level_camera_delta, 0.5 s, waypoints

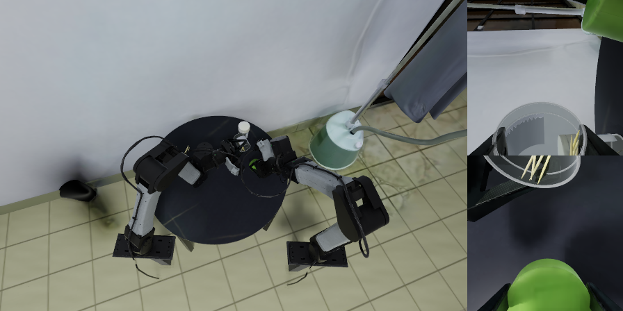R 112 883 471, -51 76 42, 78 19 59, 48. L 57 853 540, 86 5 52, -4 100 -3, 48. Camera 962, 2 87 50, 100 -2 0

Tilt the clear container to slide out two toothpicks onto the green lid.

R492488508503500503495 L499502500501501500495
